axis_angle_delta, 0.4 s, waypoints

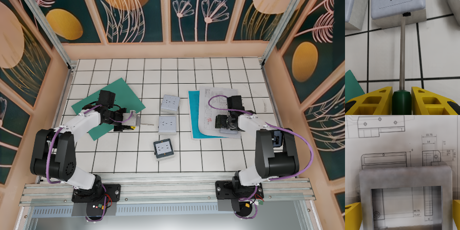R 307 -305 20, 36 -9 -93, -14 -99 4, 86. L 297 155 73, 18 -60 -78, -96 7 -28, 18. Camera -142 -20 933, 49 -1 -87, -2 -100 0

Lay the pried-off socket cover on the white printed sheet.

right position: 0.3 0.5 0.1; rotation: 0.76 -0.47 0.45 2.6; gripper: 8.1
left position: 0.0 0.0 0.0; gripper: 0.0
